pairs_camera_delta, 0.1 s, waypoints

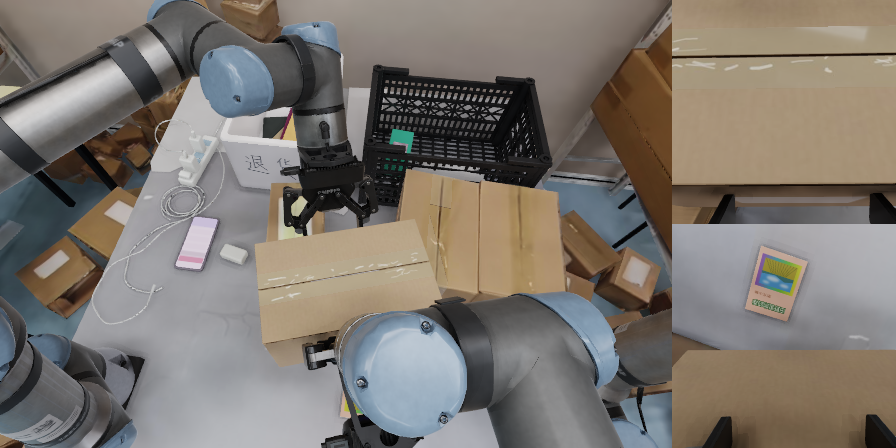R 29 171 541, -5 24 97, -98 16 -9, 87. L -3 30 624, 10 90 43, -98 16 -10, 88. Camera 902, 0 -52 -86

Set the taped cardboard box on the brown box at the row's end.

R: position x=+30 y=-13 z=+8 rotation rx=+0.6 ry=-2.5 rz=-3.7 grip=+1 | L: position x=+22 y=-7 z=+4 rotation rx=-0.6 ry=-1.4 rz=-3.0
